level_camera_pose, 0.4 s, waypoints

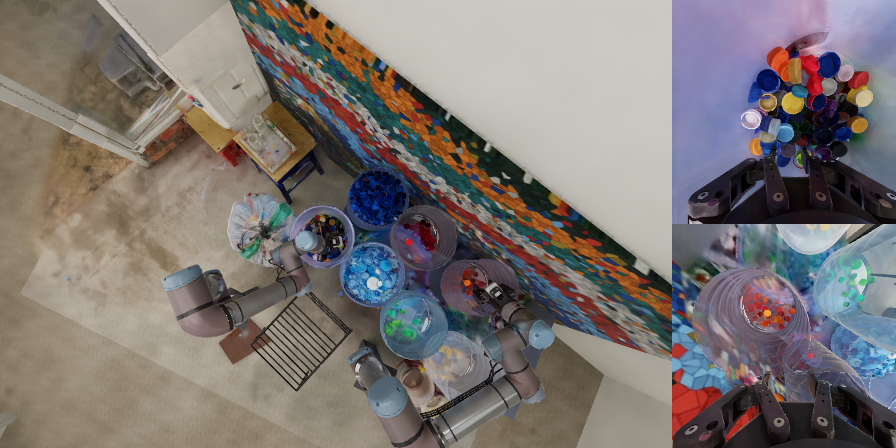R 571 1212 -130, -12 91 40, -98 -4 -21, 59. L -30 1460 12, 30 95 -10, 33 0 95, 40. Camera 1569, 0 100 9, 100 0 0
R643803218488591540402496479059 L493865253530595490533500595040

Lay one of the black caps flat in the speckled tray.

R632803221480588543405494469059 L495873252530595490533500594040
